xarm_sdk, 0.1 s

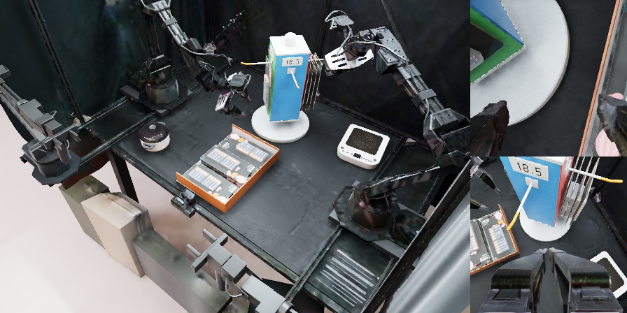R 131 -190 354, 23 55 -81, 92 -40 -1, 0. L 37 57 155, 45 -56 -70, -89 -32 -32, 55. Camera -758 -557 963, 53 44 -73, 64 -77 0
right.set_servo_cartesian([131.0, -189.9, 354.5, -179.4, -36.2, 66.3])
right.set_gripper_position(0)
left.set_servo_cartesian([36.5, 57.4, 155.3, -155.1, -40.0, -86.8])
left.set_gripper_position(843)

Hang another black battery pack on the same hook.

right.set_servo_cartesian([130.9, -190.0, 354.6, -179.4, -36.3, 66.3])
left.set_servo_cartesian([19.4, 42.4, 141.8, -161.3, -30.7, -87.2])
left.set_gripper_position(850)
